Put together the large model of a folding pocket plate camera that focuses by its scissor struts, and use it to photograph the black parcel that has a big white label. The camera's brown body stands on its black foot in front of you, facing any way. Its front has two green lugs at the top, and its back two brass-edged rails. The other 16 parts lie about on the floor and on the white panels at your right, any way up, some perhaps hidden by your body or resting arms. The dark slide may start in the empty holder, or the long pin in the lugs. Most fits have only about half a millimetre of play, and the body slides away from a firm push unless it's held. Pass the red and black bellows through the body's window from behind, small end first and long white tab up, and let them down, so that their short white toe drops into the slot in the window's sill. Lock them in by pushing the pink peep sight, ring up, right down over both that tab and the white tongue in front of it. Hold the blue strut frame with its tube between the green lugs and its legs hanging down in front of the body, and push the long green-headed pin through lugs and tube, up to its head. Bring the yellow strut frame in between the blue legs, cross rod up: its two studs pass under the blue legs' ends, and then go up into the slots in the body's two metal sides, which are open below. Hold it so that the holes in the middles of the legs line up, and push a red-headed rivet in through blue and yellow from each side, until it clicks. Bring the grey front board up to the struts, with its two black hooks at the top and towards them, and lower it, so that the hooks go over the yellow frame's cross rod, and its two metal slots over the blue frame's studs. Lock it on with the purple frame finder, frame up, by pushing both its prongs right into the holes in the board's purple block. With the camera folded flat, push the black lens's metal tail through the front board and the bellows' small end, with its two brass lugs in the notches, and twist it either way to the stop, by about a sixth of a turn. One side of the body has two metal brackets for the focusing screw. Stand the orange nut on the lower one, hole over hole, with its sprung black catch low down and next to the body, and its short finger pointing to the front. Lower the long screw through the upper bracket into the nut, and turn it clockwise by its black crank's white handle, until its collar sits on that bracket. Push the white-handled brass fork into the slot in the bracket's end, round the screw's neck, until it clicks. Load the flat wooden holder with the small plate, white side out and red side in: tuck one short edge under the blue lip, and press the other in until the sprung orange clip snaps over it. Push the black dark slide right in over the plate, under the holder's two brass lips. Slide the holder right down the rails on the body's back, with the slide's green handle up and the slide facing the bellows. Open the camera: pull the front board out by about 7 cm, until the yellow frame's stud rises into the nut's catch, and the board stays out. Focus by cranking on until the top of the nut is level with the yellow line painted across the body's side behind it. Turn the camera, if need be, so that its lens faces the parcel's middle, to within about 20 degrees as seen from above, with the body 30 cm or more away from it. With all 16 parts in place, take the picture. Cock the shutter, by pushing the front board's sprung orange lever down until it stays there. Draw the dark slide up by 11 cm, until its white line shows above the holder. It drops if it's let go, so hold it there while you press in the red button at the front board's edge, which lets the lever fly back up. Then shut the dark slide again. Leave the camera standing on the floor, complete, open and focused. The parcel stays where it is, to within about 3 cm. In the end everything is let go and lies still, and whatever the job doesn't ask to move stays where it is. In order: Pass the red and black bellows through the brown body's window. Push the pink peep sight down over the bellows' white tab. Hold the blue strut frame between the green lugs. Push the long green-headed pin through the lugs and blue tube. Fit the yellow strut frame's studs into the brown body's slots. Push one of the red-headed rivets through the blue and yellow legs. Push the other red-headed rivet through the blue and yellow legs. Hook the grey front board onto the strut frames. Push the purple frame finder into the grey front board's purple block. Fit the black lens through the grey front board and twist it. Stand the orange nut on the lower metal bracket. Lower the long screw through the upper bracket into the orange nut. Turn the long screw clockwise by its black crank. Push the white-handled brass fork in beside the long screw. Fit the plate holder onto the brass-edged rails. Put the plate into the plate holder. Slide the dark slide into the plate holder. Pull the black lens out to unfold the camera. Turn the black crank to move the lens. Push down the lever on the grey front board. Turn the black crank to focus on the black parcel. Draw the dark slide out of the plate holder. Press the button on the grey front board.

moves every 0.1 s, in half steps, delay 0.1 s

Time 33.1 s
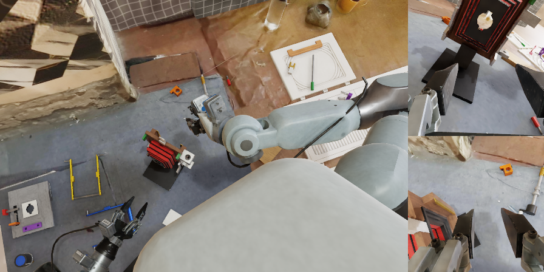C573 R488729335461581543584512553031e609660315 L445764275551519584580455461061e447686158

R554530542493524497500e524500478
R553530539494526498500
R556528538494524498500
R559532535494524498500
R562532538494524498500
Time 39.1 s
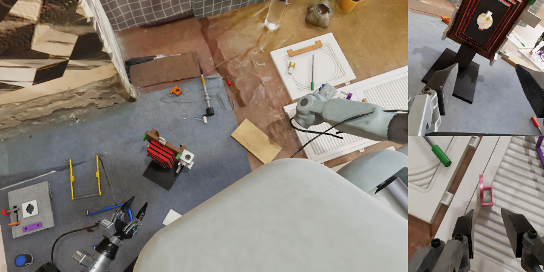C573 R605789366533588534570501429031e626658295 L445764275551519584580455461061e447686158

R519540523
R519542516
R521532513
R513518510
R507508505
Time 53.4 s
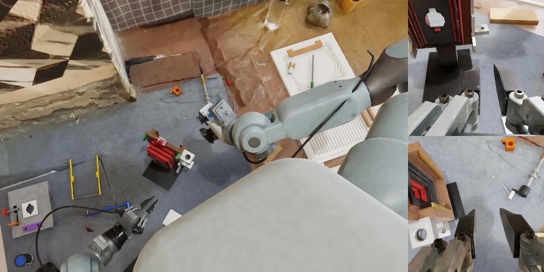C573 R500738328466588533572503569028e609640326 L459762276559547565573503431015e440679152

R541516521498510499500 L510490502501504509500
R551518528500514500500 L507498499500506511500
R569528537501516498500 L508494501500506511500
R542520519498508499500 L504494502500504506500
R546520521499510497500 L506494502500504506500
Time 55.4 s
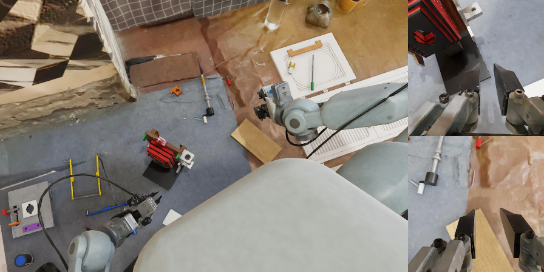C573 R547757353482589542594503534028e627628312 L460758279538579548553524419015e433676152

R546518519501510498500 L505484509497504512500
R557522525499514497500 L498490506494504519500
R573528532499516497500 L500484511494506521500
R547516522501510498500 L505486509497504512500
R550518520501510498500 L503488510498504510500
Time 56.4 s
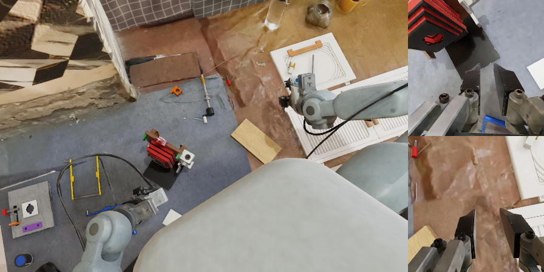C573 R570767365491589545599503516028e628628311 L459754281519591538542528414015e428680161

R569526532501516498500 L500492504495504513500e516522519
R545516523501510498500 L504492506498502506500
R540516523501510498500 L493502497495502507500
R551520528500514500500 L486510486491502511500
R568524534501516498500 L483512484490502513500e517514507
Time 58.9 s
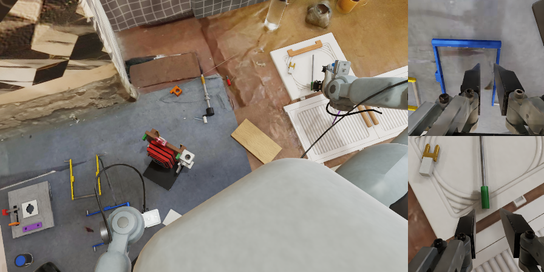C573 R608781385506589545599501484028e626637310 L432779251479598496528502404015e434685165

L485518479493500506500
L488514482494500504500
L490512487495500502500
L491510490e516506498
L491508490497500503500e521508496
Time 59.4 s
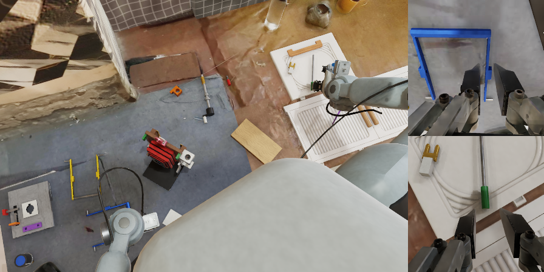C573 R608781385506589545599501484028e626637310 L428782247476597492527499404015e434686165

L493510486497500503500
L492510488497500503500
L495506491
L497502497
hold
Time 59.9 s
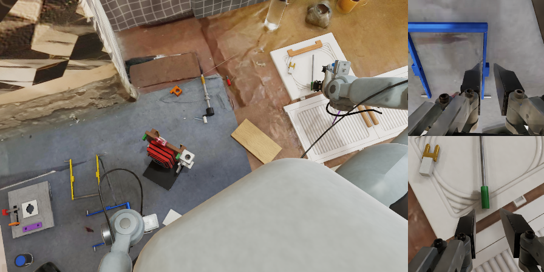C573 R608781385506589545599501484028e626637310 L427784245474596490528497404015e437687165

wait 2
L495530496499500502500
L491560496498500504500
L494548493
L492542494
L487548499501500503500
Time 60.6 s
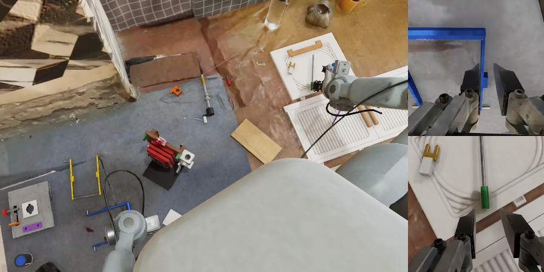C573 R608781385506589545599501484028e626637310 L426793245473596490528497404015e439689167

L487546495e526514506
L490538494e524512505
L493522495
L496512494
L500504500500500500486
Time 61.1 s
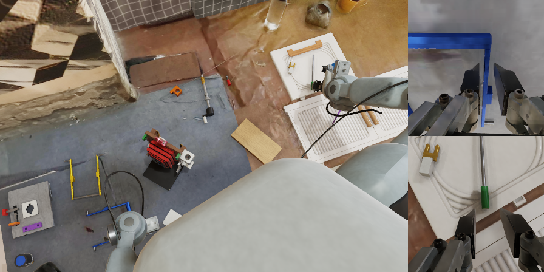C573 R608781385506589545599501484028e626637310 L424801244472595489528497404015e442690168

L500502500500500500486
L500502500500500500492
hold
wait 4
L500472500
L500442500
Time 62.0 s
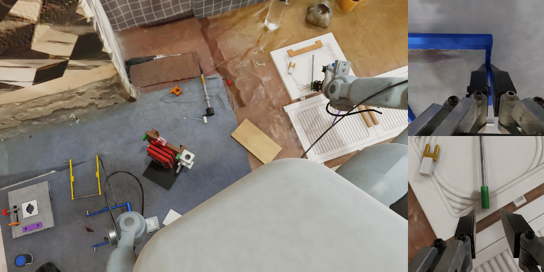C573 R608781385506589545599501484028e626637310 L424800243472595488528496404005e441690167

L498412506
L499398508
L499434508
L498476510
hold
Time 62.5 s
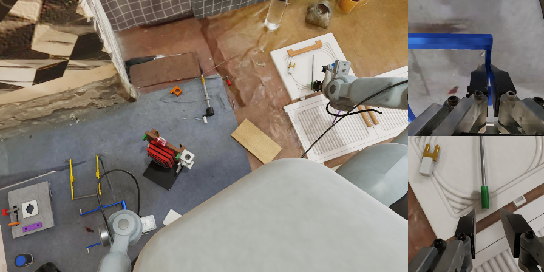C573 R608781385506589545599501484028e625638310 L424784244472595489528497404005e438687164

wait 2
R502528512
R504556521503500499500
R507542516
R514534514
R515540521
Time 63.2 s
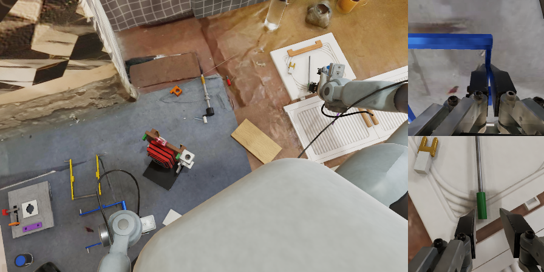C573 R608790389506588546599501484028e621646311 L424784244472595489528497404005e438687164

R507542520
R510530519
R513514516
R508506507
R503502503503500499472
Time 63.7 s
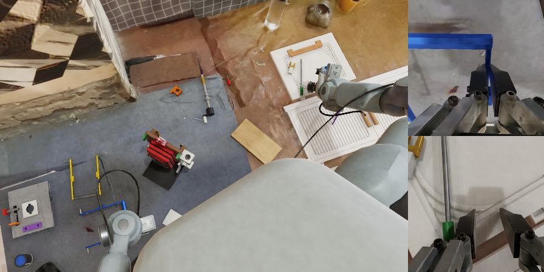C573 R608797392507588546599501484028e617653312 L424784244472595489528497404005e438686164

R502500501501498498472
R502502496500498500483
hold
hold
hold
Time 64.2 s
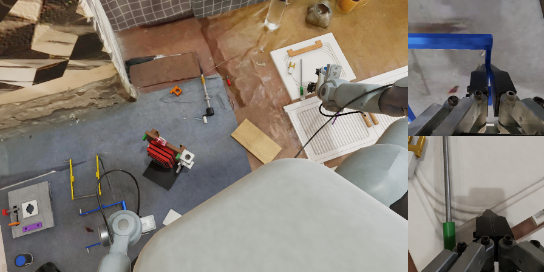C573 R608797392506588547599501485000e618651312 L424784244472595489528497404005e438686164

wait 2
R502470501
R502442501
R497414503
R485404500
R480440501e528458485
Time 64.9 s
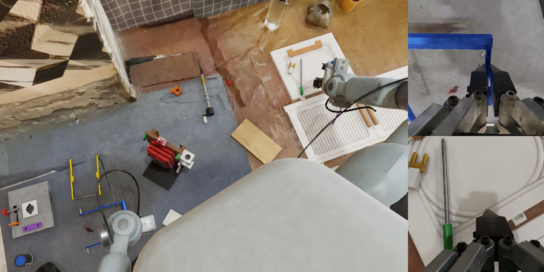C573 R611782392508588547599500484000e623643311 L424784244472595489528497404005e438686164

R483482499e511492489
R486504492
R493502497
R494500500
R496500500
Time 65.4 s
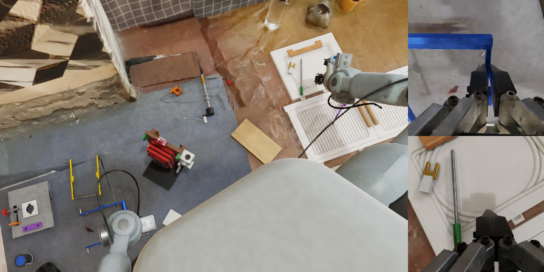C573 R609780392507588547599501485000e626639310 L424784244472595489528497404005e438686164

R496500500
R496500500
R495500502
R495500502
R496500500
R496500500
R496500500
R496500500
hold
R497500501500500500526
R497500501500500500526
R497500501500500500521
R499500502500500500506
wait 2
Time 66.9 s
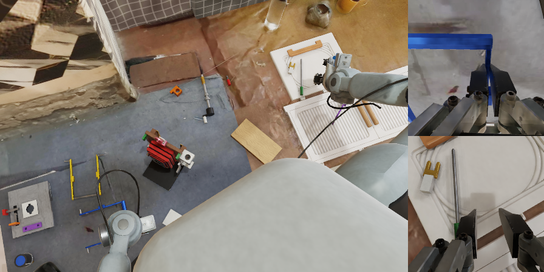C573 R609780392507588547599501485026e626639310 L424784244472595489528497404005e438686164

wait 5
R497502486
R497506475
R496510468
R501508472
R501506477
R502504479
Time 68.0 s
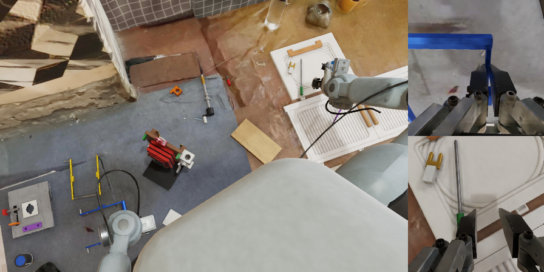C573 R607781387506588548599501485026e626638309 L424784244472595489528497404005e438686164

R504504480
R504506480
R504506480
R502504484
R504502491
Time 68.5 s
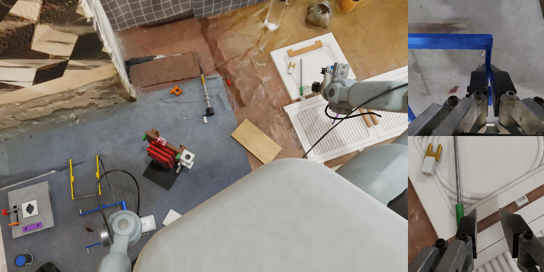C573 R607782384506588547599501485026e627638309 L424784244472595489528497404005e438686164

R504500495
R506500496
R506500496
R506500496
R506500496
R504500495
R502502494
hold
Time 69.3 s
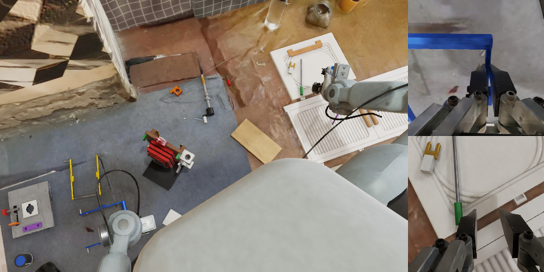C573 R607782384506588547599501485026e627638309 L424784244472595489528497404005e438686164

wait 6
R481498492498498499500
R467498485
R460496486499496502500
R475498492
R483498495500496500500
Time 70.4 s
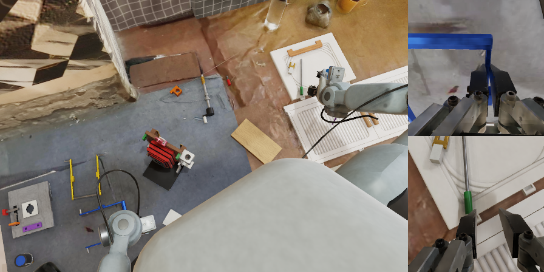C573 R602782380506589546599501486026e627638309 L424784244472595489528497404005e438686164

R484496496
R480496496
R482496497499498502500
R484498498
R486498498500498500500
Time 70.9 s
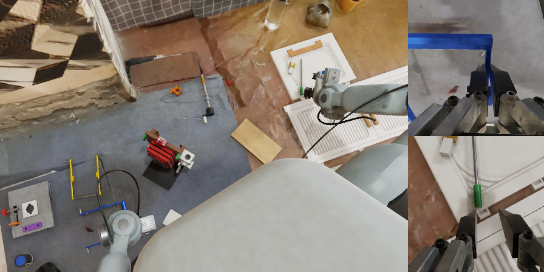C573 R598782378505589546599501488026e627638309 L424784244472595489528497404005e438686164

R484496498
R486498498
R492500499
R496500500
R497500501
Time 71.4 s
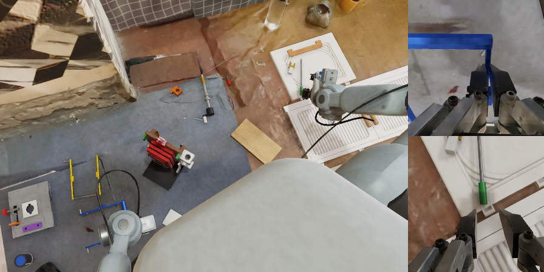C573 R596781378505589546599501488026e626639309 L424784244472595489528497404005e438686164

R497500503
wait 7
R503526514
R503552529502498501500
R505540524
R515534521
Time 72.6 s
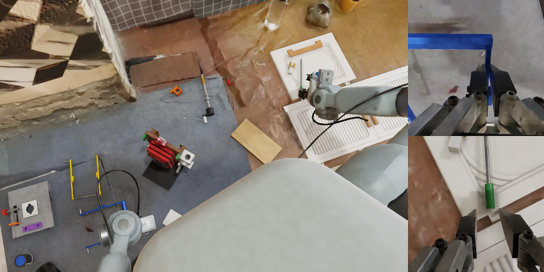C573 R595788381503589546599502489026e623645310 L424784244472595489528497404005e438686164

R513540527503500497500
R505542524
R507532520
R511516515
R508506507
